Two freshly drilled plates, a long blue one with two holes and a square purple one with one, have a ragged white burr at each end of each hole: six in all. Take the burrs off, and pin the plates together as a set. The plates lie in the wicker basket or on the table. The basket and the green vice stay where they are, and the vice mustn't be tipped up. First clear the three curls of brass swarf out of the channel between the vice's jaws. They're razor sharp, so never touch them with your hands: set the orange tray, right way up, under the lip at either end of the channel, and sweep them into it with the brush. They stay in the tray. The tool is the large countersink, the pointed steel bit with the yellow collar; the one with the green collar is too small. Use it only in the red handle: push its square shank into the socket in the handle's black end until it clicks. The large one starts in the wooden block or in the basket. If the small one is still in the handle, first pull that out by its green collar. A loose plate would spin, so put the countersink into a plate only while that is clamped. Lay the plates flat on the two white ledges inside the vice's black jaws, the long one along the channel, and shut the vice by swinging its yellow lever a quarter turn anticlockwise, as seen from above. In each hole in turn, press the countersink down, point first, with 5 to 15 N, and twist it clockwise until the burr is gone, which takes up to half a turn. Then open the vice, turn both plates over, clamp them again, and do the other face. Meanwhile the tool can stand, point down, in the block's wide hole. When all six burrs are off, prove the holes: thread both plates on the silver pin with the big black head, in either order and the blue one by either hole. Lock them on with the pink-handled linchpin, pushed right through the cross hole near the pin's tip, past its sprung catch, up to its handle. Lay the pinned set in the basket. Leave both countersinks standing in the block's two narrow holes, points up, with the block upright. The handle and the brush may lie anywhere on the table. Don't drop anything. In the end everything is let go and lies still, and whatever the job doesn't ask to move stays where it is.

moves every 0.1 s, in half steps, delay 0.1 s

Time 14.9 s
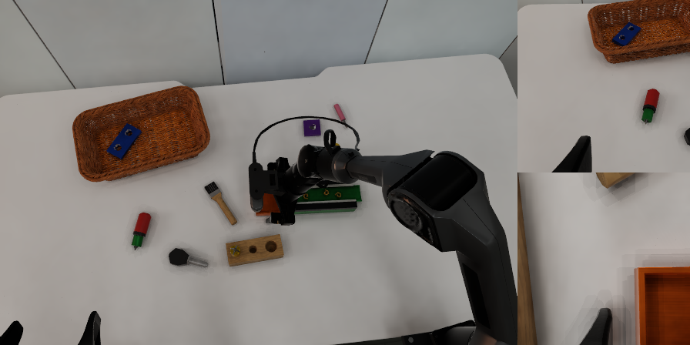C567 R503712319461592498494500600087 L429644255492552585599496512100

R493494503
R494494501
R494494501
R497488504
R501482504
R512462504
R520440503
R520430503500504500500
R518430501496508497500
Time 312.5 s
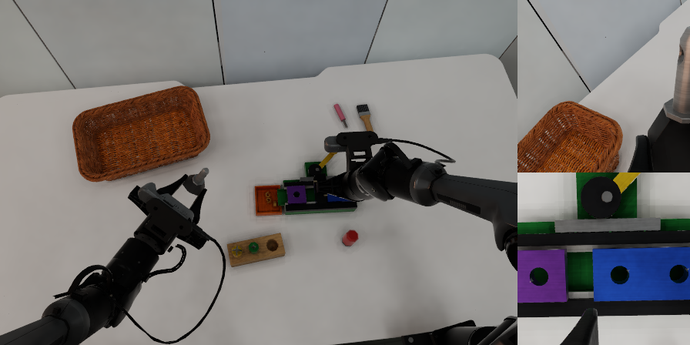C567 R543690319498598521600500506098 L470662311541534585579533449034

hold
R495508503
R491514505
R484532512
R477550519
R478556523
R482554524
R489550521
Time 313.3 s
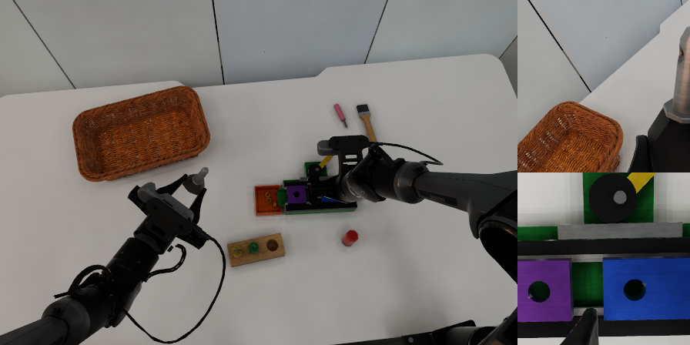C567 R540698320499598520600500506098 L470662312541534585579533449034

R493546519
R495532518
R496522516
R498510514
R498506512
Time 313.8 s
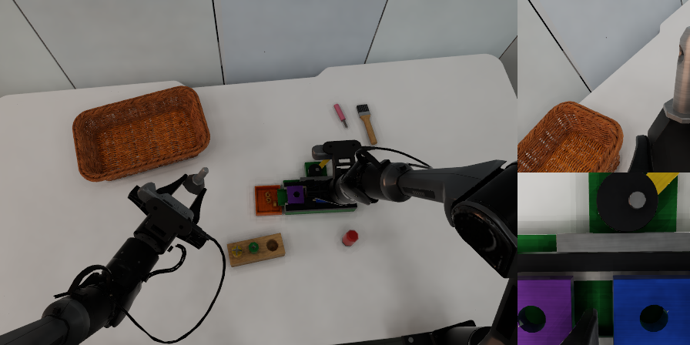C567 R539704321499598520600500507098 L470662312541534585579533449034

R501504510
R501504510
R501504510
R501504510
R501504508500502502460
R499502504500500502460
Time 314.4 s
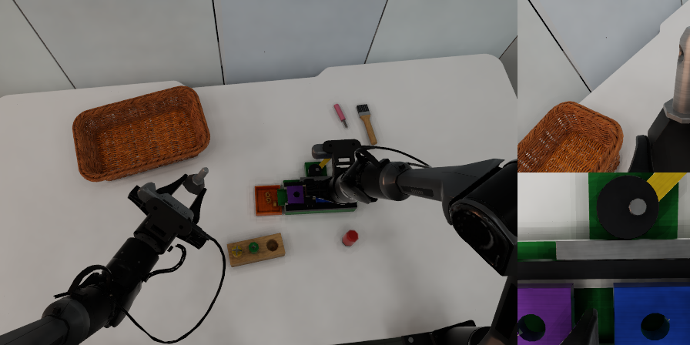C567 R539705322498598521600500506085 L470662312541534585579533449034

R500502502498500500460
R500502500498500500460
R500500500498500500460
R500500498498500500460
hold
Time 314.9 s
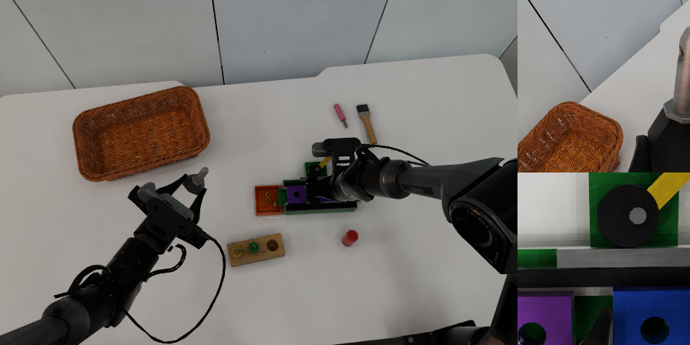C567 R539705323498598521600501506084 L470662312541534585579533449034

hold
hold
hold
R500496498
R500492498
R500470500
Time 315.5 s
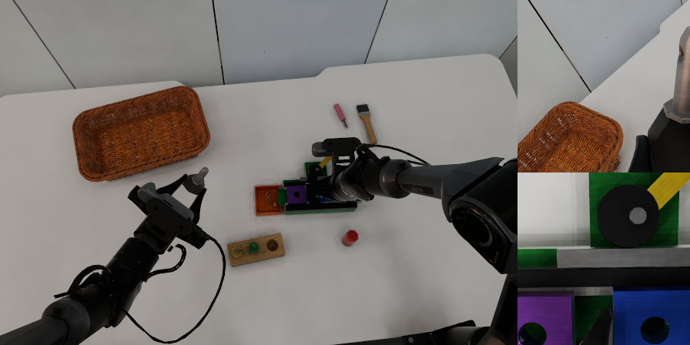C567 R539705323498598520600501506084 L470662312541534585579533449034

R498450502
R481422505503500505490
R462400511505498509490
R426388511508494517490
R396382509507490523490
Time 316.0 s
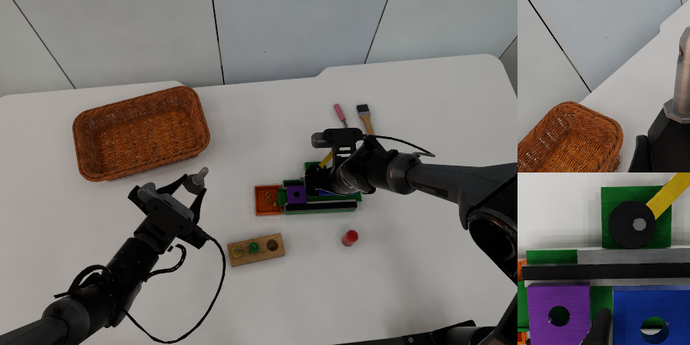C567 R535692324496598520600503506084 L470662312541534585579533449034

R379378498506486527490
R372374491504484529490
R376370476502482531490
R380368466501480533490
R386364453501478533490
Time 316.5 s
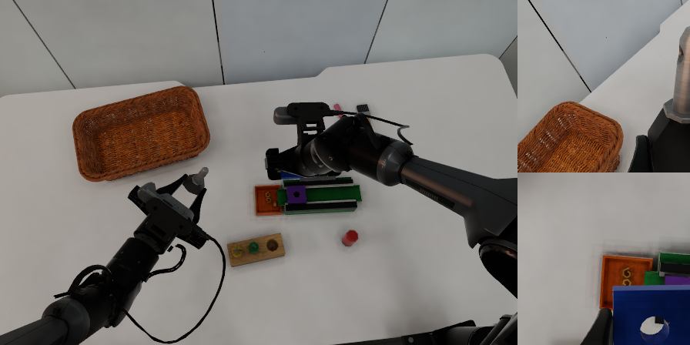C567 R512672324477595520597520515084 L470662312541534585579533449034

R391362446499476532490
R404366439500474530490
R414372437500474530490
R443404449501482522490
R463430464502488516490
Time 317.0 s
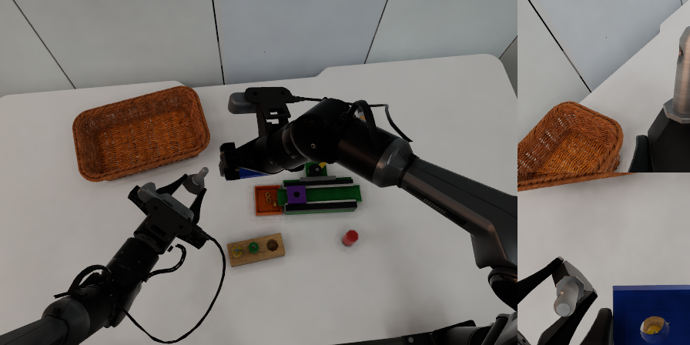C567 R492649314456589514587539529084 L470662312541534585579533449034

R485458482503494508490
R493472491503496507490
R497476493503498505490
R497476495503498505490
R499476496
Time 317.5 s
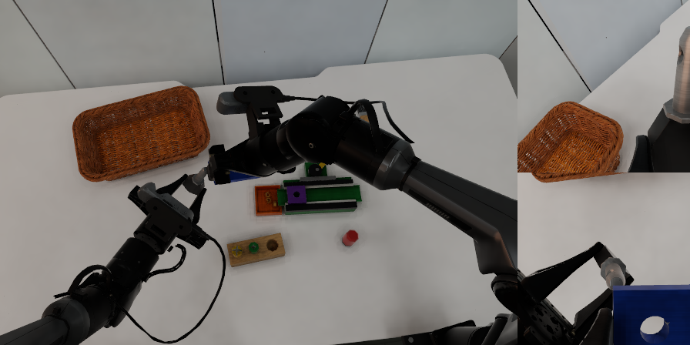C567 R489645312453587511585542532084 L470662312541534585579533449034

R499476496503500505490
R499480496
R496488497
R498494500
hold
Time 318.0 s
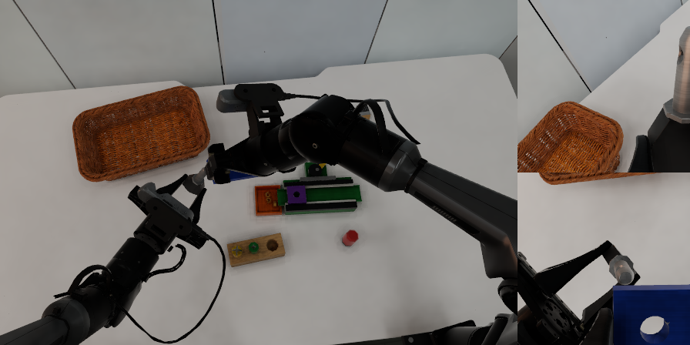C567 R488643311451586512584543533084 L470662312541534585579533449034

hold
hold
R495502503
R491504507502500500490
R480510513502498500490
R469520518502496500490
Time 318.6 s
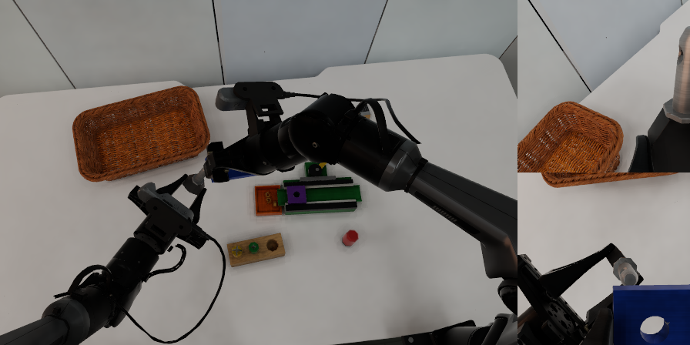C567 R487642311450586513584544533084 L470662312541534585579533449034

R467528517
R470532514502496498490
R478526509
R487518506
R491512507
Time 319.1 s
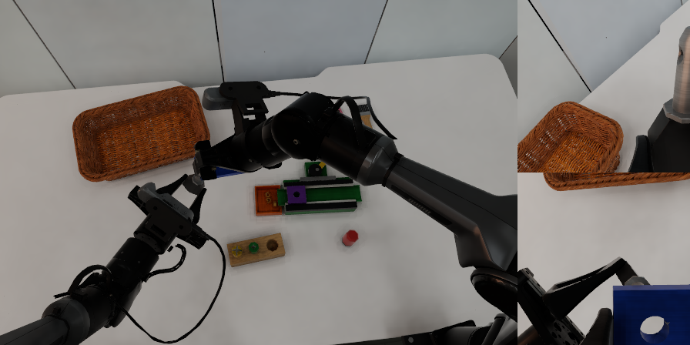C567 R483645313450586512583543534084 L470662312541534585579533449034

R493510507
R493510505
R495510505
R495508503
R498506502
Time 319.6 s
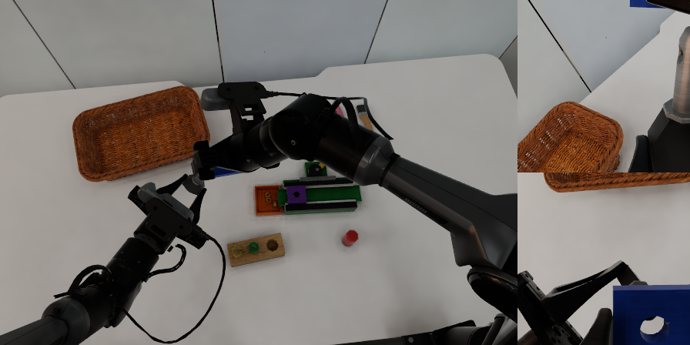C567 R482646314450586513583543535084 L470662312541534585579533449034

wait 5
R502504500
R500506500
R500508500
R500510498
R498512498
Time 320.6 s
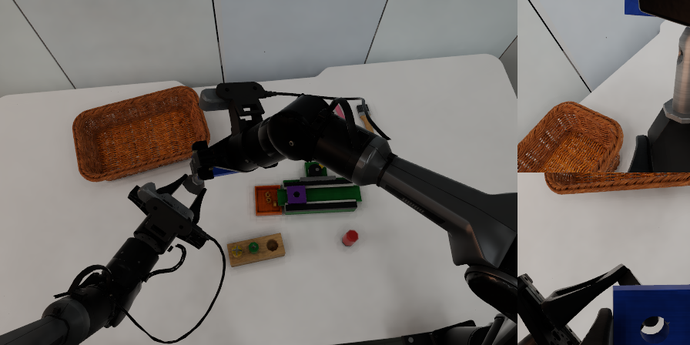C567 R482646314450585514583543535084 L470662312541534585579533449034

R496514497
R496518497
R492524497
R490530497
R487538494
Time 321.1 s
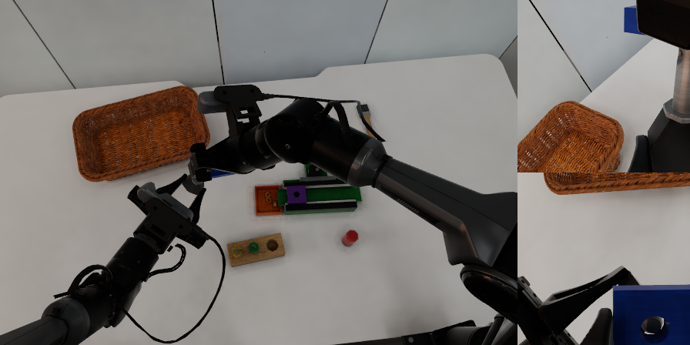C567 R480649314450585514583543536084 L469662312540534585580533449034

R485542494
R484538496
R487534494
R493524495
R497516495
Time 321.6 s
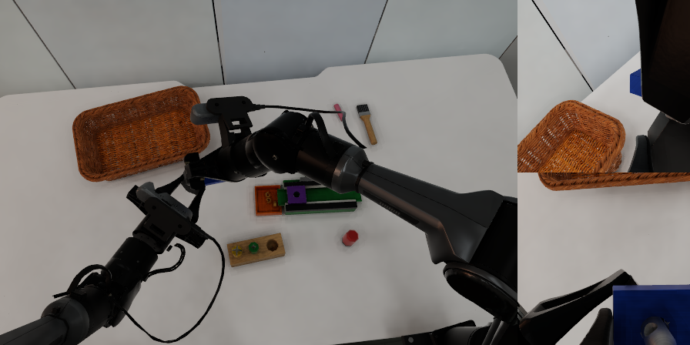C567 R477655314450585514583543536084 L469662312540534585580533449034

R501510496
R501506496
R501506496
R501506496
R503506496
R502504498
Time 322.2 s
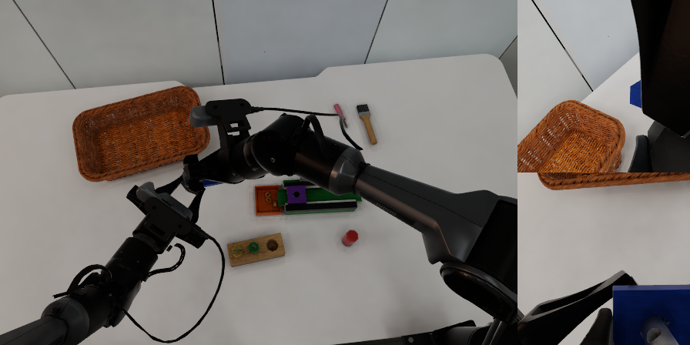C567 R477656314450585514583543536084 L469662312540534585580533449034

R502504498
hold
hold
R502502498500500498516
R502502498500500498516
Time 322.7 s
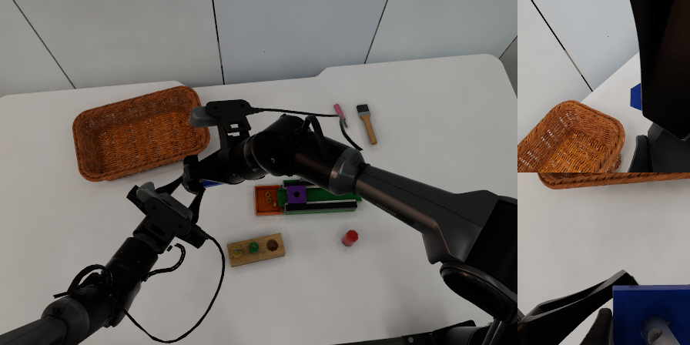C567 R477656314450585514583543535084 L469662312540534585580533449034

R502502500500500500514
hold
hold
hold
hold
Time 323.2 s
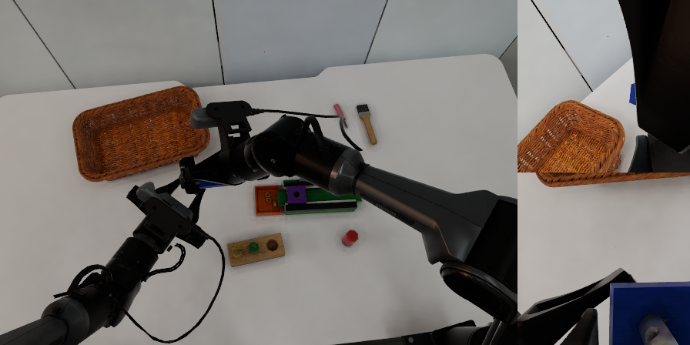C567 R477657313450586513583543535098 L469662312540534585580533449034

R502492500
R506486501
R516468498
R527450496
R542444490500502498500
R552446489
R579476487498510488500 L500508502500502498490
R601502484497516481500 L500516502
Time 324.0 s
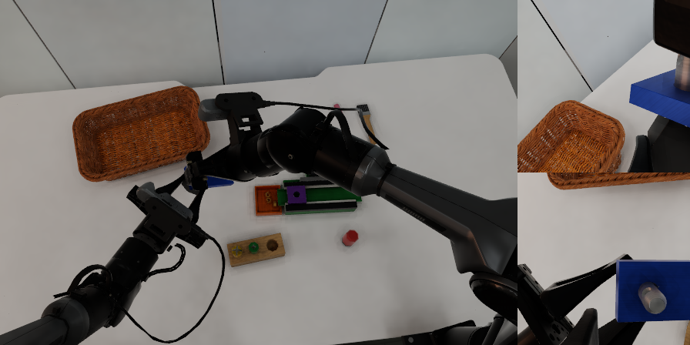C567 R483647311449585515583543535098 L469663312540534585579533449034

R627540486496522471460 L502518500501504496490
R641562490497528465460 L500518500501504494490
R637588504498530461471 L500512498
R625602516500530462490 L501506496
R598618535501528464500 L499502496
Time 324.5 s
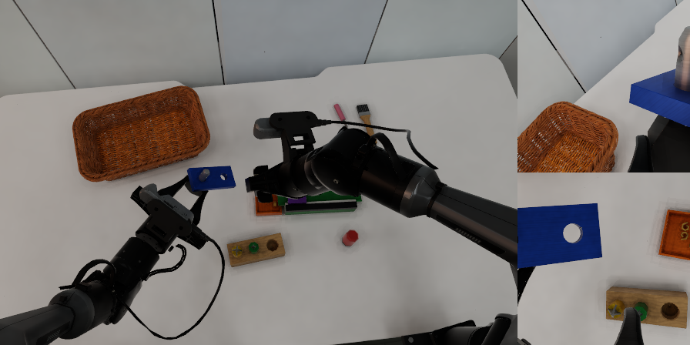C567 R507658308471594518594526521057 L470665312543533584578533447034

R578628544503524466500 L496502497
R554634548502520470500 L496502497
R540634546500516474500 L496502497
R525598534499510482500
R515564522500506488500
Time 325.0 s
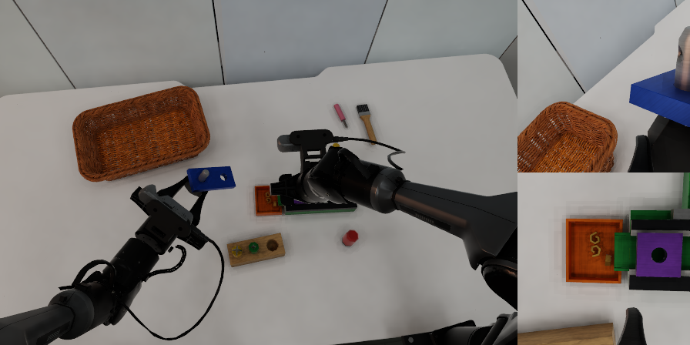C567 R521686316496598520600503508056 L470666312543532584579532447034

R508528515501504494500
R503510510
R501502510
R501500510
R501500510
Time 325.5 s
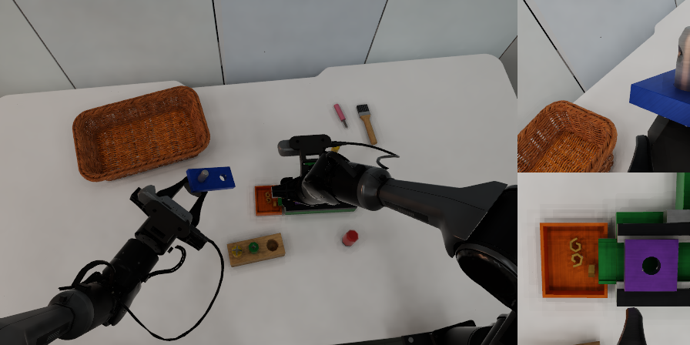C567 R522689316498598520600500507056 L470666312543532584579531447034

R501500508
R501500508
R501500506
hold
hold
hold
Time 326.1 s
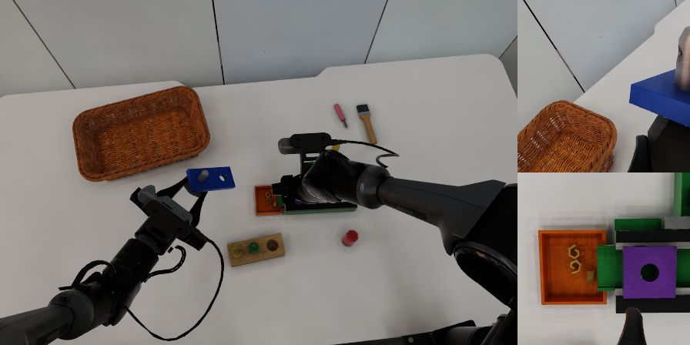C567 R522689317499598520600500506056 L470666312543532584579531447034

hold
R496506501
R491514505
R484530512
R478544515
R482552515
R486552514
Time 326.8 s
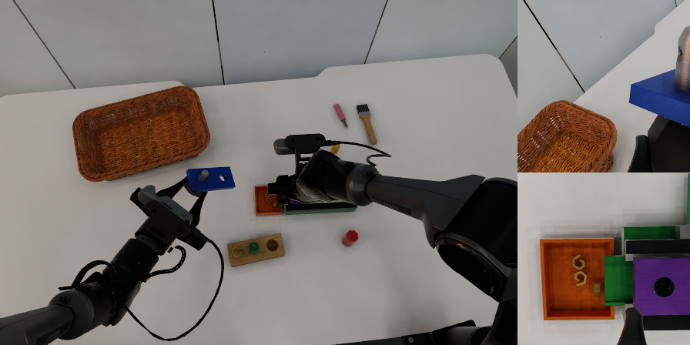C567 R520695319499598520600500506056 L470666312543532584579531447034

R492546513
R496540512
R497528510
R497518506
R497506504
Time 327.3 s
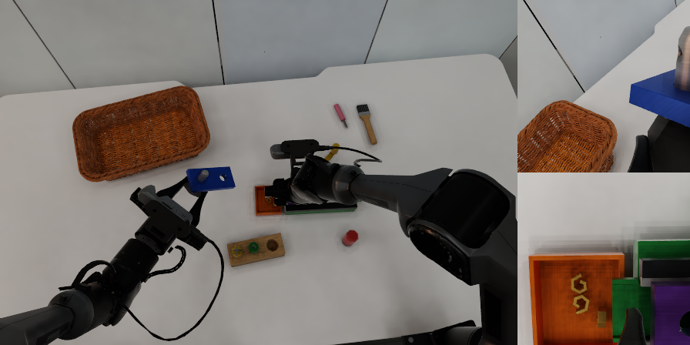C567 R519704321499598520600500506056 L470666312543532584579531447034

hold
hold
hold
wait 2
R500500500500500500460
R500500500500500500460
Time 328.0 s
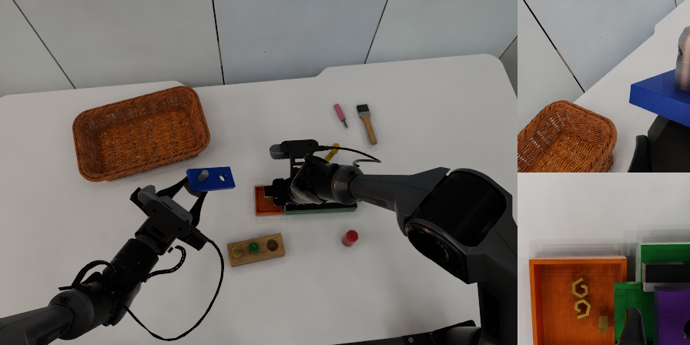C567 R519704321499598520600500506043 L470666312543532584579531447034

R500500500500500500460
R500500500500500500461
R500500500500500500461
R500500500500500500461
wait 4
R500494500
R500490500
R500470500
R500450500
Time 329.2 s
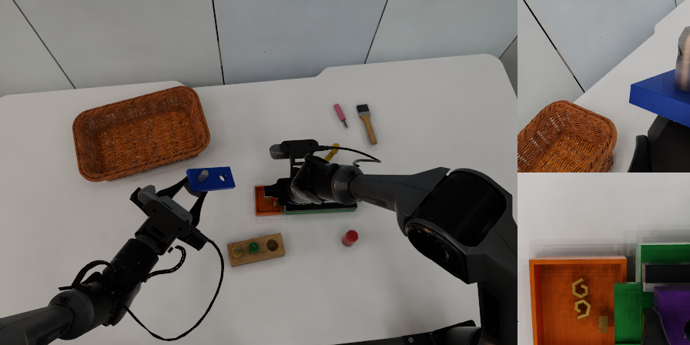C567 R519704322499598520600500506039 L470666312543532584579531447034

R490416499501496504490
R480394497501492508490
R461374492504482517490
R445362488505474523490
R430356478506464527490
